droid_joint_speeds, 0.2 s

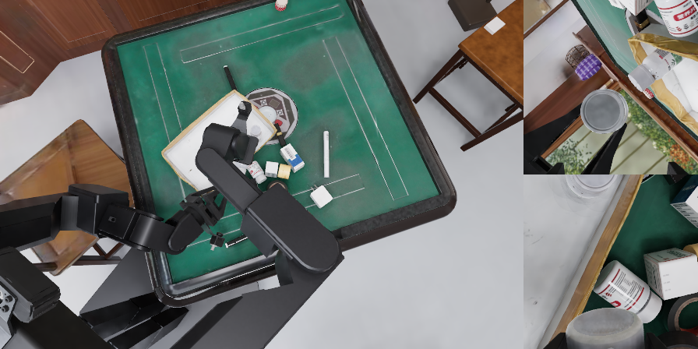R joints -70 11 93 -90 -67 -63 77, 476 -3 143, 26 -5 -96, 31 -94 13, 36. L joints 18 -6 -62 118 -66 -71 -64, 360 -20 149, 95 -3 -32, -23 62 -75, 48. Camera 292 -211 926, 20 16 -97, 60 -80 -1

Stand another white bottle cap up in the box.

[0.00, 0.00, 0.00, 0.00, 0.00, 0.00, 0.00, 0.70, 0.05, -0.03, -0.02, -0.08, -0.03, 0.06, 0.00, 0.52]
